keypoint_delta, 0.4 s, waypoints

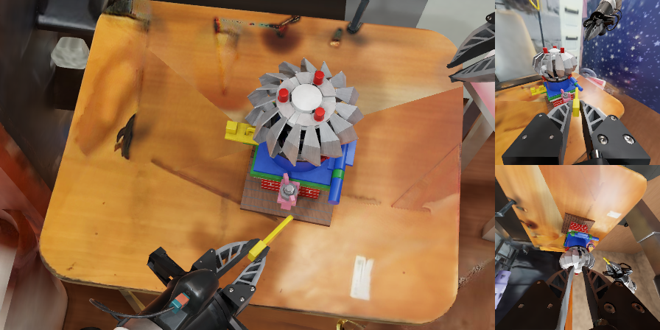R 235 662 402, -76 64 -9, 11 -1 -99, 16. L 8 753 211, 63 36 68, 73 0 -68, 10. Camera 924, 0 92 39, 100 0 0

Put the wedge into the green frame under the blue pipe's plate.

R500500500501500495500500504 L496508518456496542465496521
